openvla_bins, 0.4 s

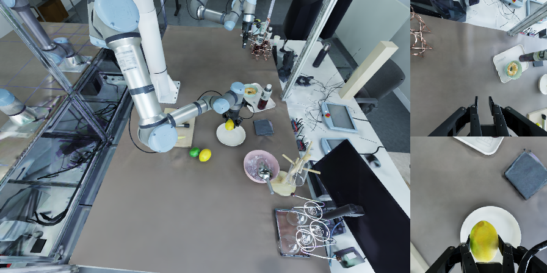R 171 -79 1178, -1 57 82, 77 53 -36, 63. L 319 -740 1443, -3 78 62, -6 62 -78, 30. Camera 1001, 1 -57 -82

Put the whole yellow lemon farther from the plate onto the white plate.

127 128 127 128 128 128 67 128 128 128 128 128 128 89
